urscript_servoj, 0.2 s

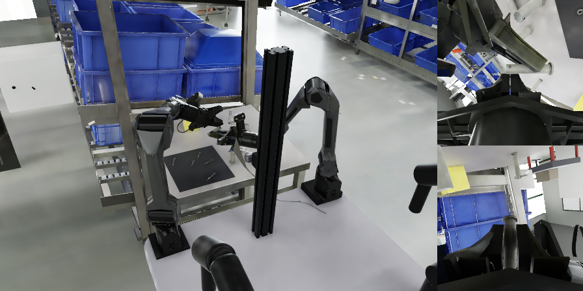R joints 58 97 -32 26 -56 0, 291 15 121, 80 59 -15, -55 81 21, 13. L joints -27 92 -65 -62 45 35, 301 -3 158, 18 -81 -55, 48 56 -67, 1. Camera -811 448 870, 77 -31 -56, -38 -93 0
servoj([1.0136, 1.6901, -0.5544, 0.4585, -0.9765, 0.0057]) # right
rq_move(216) # right
servoj([-0.4714, 1.6070, -1.1349, -1.0759, 0.7858, 0.6125]) # left
rq_move(251) # left

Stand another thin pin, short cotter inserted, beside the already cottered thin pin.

servoj([1.0136, 1.6901, -0.5557, 0.4585, -0.9759, 0.0053]) # right
rq_move(255) # right
servoj([-0.4622, 1.5805, -1.1012, -1.0797, 0.7916, 0.6271]) # left
rq_move(255) # left
